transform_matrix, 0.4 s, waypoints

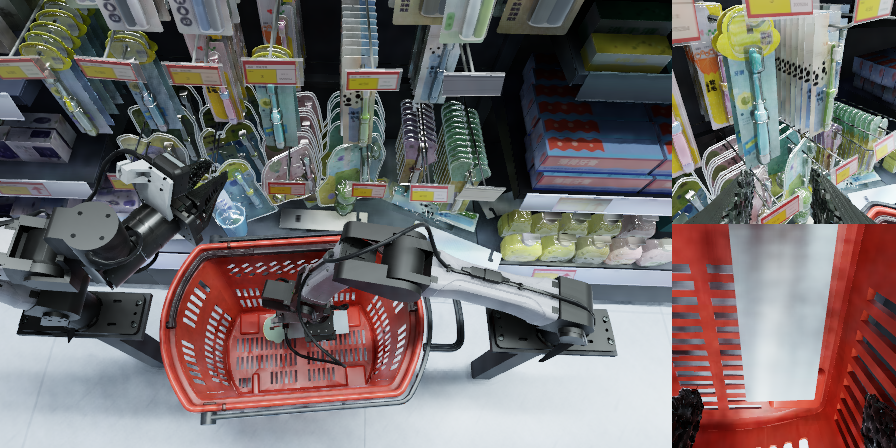R 84 0 139, 9 -9 -99, 99 11 8, 77. L 142 150 666, 82 -57 -9, -57 -82 -1, 31. Camera -206 -25 1222, 45 0 -90, 3 -100 2
right matrix: -0.099 0.991 0.088 0.084 0.990 0.107 -0.089 0.000 -0.098 0.078 -0.992 0.139; gripper: 0.077
left matrix: 0.071 -0.572 0.817 0.142 -0.060 -0.820 -0.569 0.150 0.996 -0.009 -0.092 0.666; gripper: 0.031

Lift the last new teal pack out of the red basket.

right matrix: -0.108 0.990 0.090 0.082 0.989 0.116 -0.095 0.003 -0.104 0.078 -0.991 0.089; gripper: 0.076
left matrix: 0.071 -0.572 0.817 0.142 -0.061 -0.820 -0.568 0.150 0.996 -0.010 -0.094 0.667; gripper: 0.032
